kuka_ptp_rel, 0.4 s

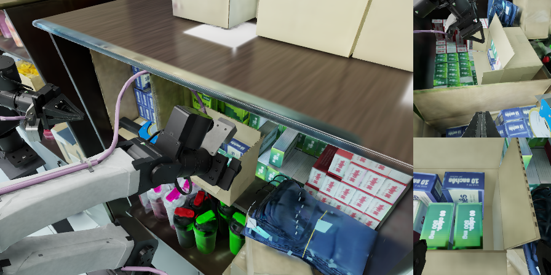R joints -3 43 26 -19 -3 -2, 273 -320 169, 80 0 -60, -1 -100 0, 89. L joints -76 50 22 14 -15 87, 122 8 233, 48 -85 -23, -11 20 -97, 0. Camera -81 -580 611, 58 50 -65, 64 -77 -1

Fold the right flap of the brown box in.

R: PTP_REL {A1 14.89, A2 6.75, A3 -0.02, A4 5.14, A5 11.90, A6 8.23}
R: GRIP(89.6)
L: GRIP(0.3)
